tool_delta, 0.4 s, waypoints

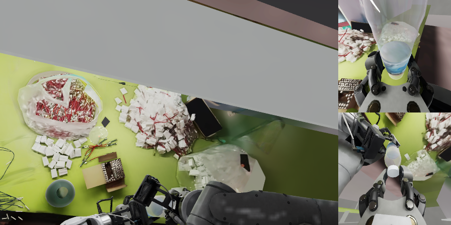R 325 824 -17, 0 100 2, 50 -1 86, 31. L 329 976 -17, 93 14 35, 35 0 -94, 65. Camera 1067, 35 90 27, 93 -37 0

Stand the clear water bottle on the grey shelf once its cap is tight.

R497496506502498588469 L501501500500500500460
